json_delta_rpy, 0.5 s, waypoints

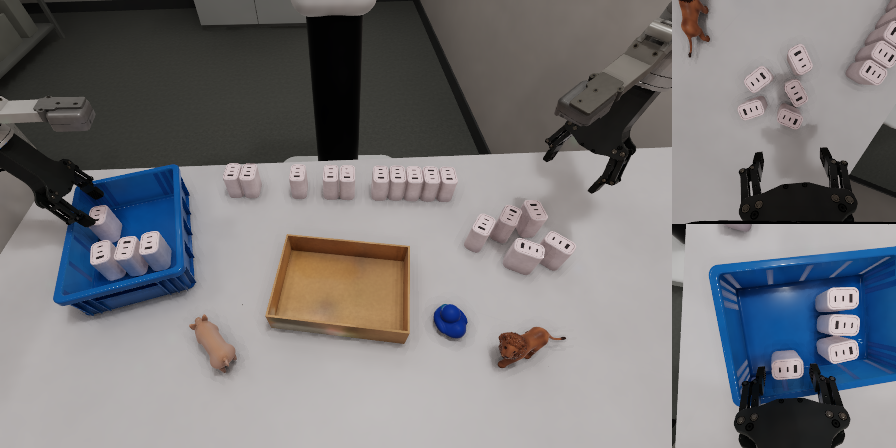R 475 -401 80, -1 35 -94, 98 21 6, 57. L 461 360 133, 9 -15 -99, -86 -51 0, 72. Camera 848 7 510, -61 -1 -79, 0 100 -2

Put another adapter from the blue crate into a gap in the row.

{"right": {"position": {"x": 2.6, "y": -0.2, "z": -30.7}, "rotation": {"roll": 0.2, "pitch": -0.2, "yaw": -0.4}, "grip": 0.77}, "left": {"position": {"x": -0.1, "y": -0.1, "z": 0.0}, "rotation": {"roll": -0.1, "pitch": 0.2, "yaw": 0.0}}}
